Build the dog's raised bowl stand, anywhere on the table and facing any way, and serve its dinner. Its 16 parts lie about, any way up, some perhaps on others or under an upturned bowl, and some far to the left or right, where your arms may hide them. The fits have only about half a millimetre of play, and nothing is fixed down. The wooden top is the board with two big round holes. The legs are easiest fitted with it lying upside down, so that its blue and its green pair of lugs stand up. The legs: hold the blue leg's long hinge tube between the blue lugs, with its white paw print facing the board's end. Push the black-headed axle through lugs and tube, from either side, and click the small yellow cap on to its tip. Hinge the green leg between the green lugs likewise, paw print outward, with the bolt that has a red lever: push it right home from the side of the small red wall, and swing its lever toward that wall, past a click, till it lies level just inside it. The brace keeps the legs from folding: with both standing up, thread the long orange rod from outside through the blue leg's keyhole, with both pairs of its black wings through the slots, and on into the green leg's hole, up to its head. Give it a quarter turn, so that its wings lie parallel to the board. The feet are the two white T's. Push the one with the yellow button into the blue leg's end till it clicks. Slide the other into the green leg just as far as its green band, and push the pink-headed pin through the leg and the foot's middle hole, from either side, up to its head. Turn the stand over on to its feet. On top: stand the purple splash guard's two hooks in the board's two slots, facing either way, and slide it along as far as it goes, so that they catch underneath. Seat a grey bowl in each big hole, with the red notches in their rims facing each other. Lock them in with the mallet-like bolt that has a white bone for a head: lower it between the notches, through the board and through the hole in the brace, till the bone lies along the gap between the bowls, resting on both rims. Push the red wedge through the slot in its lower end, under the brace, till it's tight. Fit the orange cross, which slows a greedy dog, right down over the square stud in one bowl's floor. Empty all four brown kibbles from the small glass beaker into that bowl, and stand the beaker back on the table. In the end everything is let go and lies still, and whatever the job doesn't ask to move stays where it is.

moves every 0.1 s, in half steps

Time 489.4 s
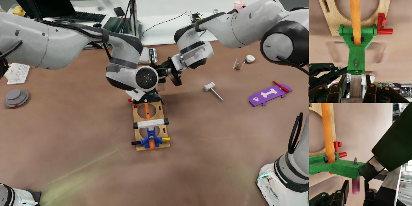C552 R488683432413548489452412496031e594574363 L488676424491572569401501487038e399569333

R538478530 L504462464
R563466535499500497500 L504448450493500500500
R583460531502498494500 L501440441486500500500
R592462517498496492500 L497440443480502501500
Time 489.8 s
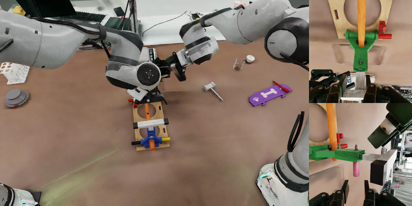C552 R495679439413548493452412495031e598572363 L491670416492576565401502485038e398566330

R595470486496494488500 L491450451474502502505
R597478459494494484500 L489464459472504503505
R596486441495496482500 L490474465470504502505
R595490429494496479500 L494484465468504501500
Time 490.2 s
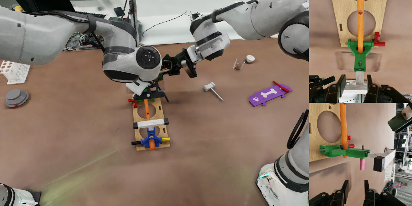C552 R507675437415552492448415493031e603566358 L491664408493584553401501485042e395563326

R595492421494496479500 L499488466467504500500
R595494421494498479500 L502488468467504500500
R593496420495500478500 L507488471467504500500
R593498420495500478500 L510488473467504500500
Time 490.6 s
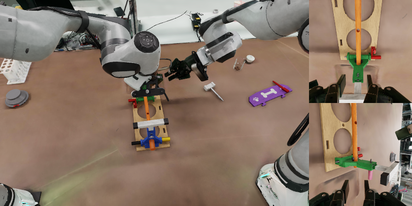C552 R519675427419558491443419492031e608560349 L491663401493592538401499485042e393562326

R592498422495500478500 L512490474468502498500
R592496422497500479500 L516496472466502497500
R591496424497502479500 L518502473464504496500
R589494427498502482500 L521508476464504496500
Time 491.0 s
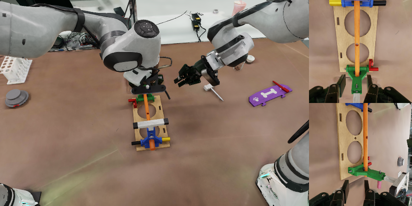C552 R530675417424564491436423491031e613554340 L491662393494597523401497485042e392562327

R568494444496502485500 L519508489473504497500
R562492450496502488500 L520524492470504495500
R555494457496502488500 L521534490467504495500
R553496460496502488500 L519540489466504494500
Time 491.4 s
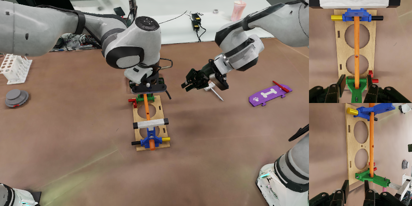C552 R538675410426567492433426491031e617551333 L492665388494599510401496486042e392564330

R540494472497502491500 L519532500473502494500
R528492483496502492500 L518530509482502495500
R520490492497502493500 L514526514488502497500
R516492498496502495500 L512524515491504496500
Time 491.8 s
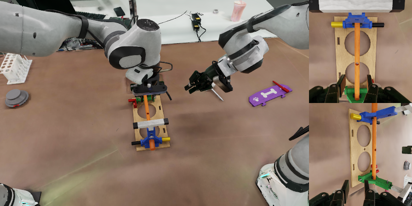C552 R540675407427568492432427491031e619550329 L493670387495600503401495485042e393567334

R513494499496502495500 L512522515493504496500
R512494501496500495500 L511520517495504497500
R510494499496500495500 L511520519496504495500
R504494498 L511522519496504495500
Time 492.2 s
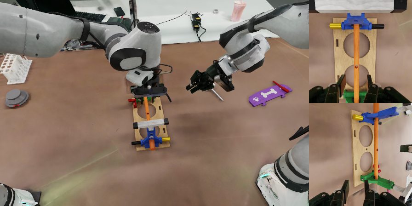C552 R542675407429570492431428492031e619550329 L493672386494600501401494486042e393568335

R499494497 L512520522496504495500
R495496497 L512516522497504493500
R496500495 L512512525499504494500
R496502495 L512508525499504494500
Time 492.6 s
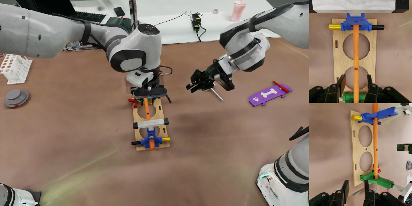C552 R542674407429570492430429493031e620550328 L493674386494600500401494486042e394568336

L512506525499504494500
L512504525499504494500
L512504525499504494500
L511504524
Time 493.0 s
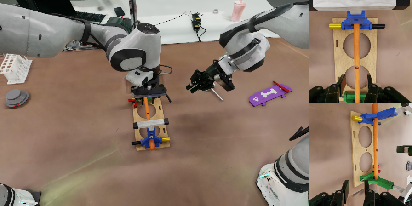C552 R542674407429570491430429493031e620550328 L493674387495600499401495487042e394569336

L509504518
L508504510
L505502503
hold
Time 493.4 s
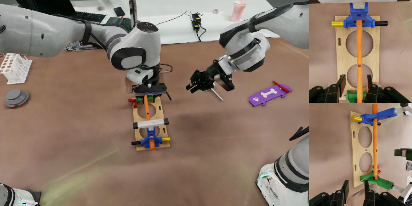C552 R542674407429570491431428493031e620550328 L495675389497600498401497487042e394571338

hold
L497496498
L496496499
L494498501
L494498501
L496498499
L496498499
L496498499
L496498499
L496498499
L496498499
L496498499
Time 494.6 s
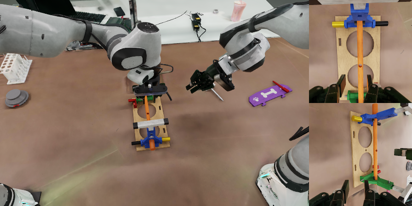C552 R542674407429570491431428493031e620550328 L495675389497600499401497488042e394571339

L496498499
L496498499
L494500498
L494502498
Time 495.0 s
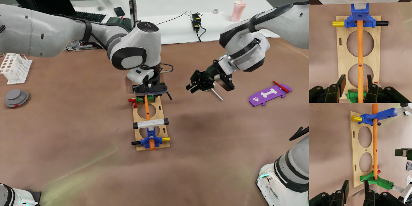C552 R542674407429570491431428493031e620550328 L495674389497600499401497487042e394571338

L494502498
L495502497
L497502498
L498502496
hold
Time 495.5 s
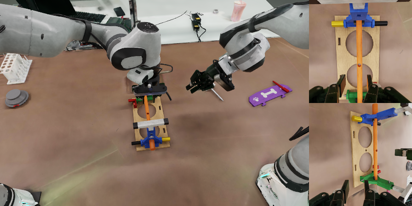C552 R542674406429570491431428493031e620550328 L494675389496600499401496487042e394570338

hold
hold
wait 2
L500526500501500498500
L496554499
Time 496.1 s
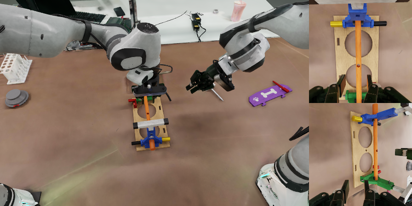C552 R542675406429570491430429493031e619550328 L493675389496600499401496487042e393570338

L496578499503500495500
L499594497503500495500
L507576497502500494500
L511572495500500493500
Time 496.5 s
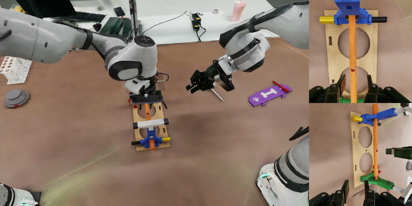C552 R542675406429570491430429493031e619550328 L490686388496600502401496487042e393571339

L516564498500502493500
L516562501500502493500
L517548499500502493500
L520544499499500494500
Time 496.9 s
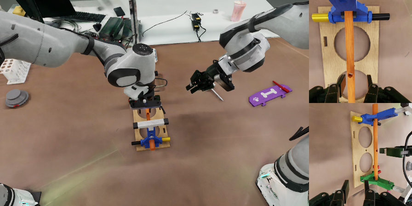C552 R542675406429570491430429493031e619550328 L490692388496600502401497488042e393573341

L522540500
L522538500
L523536501
L523534501499500494500
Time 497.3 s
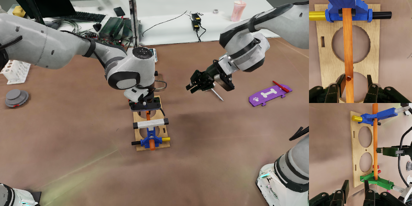C552 R542675407429570491431428493031e619550328 L489696388496600502401497487042e394575342

L523534501499500494500
L523530501499502494500
L524528499
L523526498
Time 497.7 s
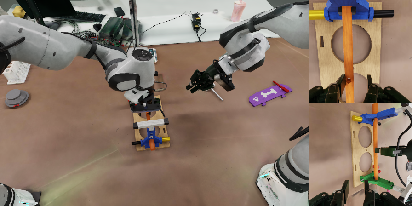C552 R542674407429570491431428493031e619550328 L490698389497600502401497487042e394576343

L522526500
L520526499
L520524499
L520524499
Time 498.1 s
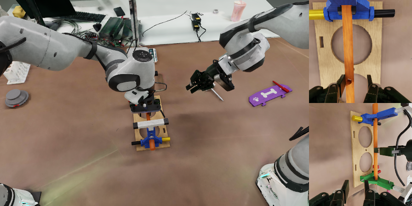C552 R542675407429570491430428493031e619550328 L490699389497600502401497488042e395576343

L520522499
L520520499
L519520500
L519518500
